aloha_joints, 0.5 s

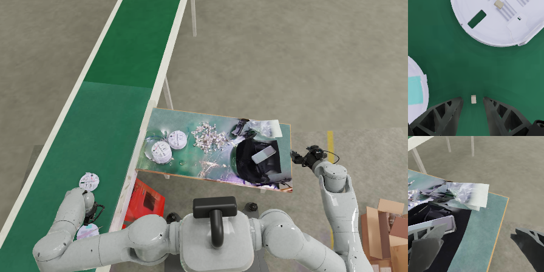R joints -143 -37 143 -117 60 37 17, 389 -442 219, 80 15 -58, 16 -99 -3, 79. L joints 27 10 13 -90 -169 5 47, 193 591 7, 0 15 -99, 100 -5 -1, 22. Camera -105 27 1299, 49 -1 -87, -5 -100 -2
[0.480, 0.174, 0.234, -1.565, -2.946, 0.087, 0.820, 0.28, -2.497, -0.651, 2.500, -2.045, 1.048, 0.653, 0.291, 1.00]

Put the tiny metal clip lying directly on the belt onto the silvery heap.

[0.480, 0.173, 0.234, -1.560, -2.945, 0.090, 0.818, 0.17, -2.497, -0.651, 2.500, -2.045, 1.048, 0.653, 0.291, 1.00]
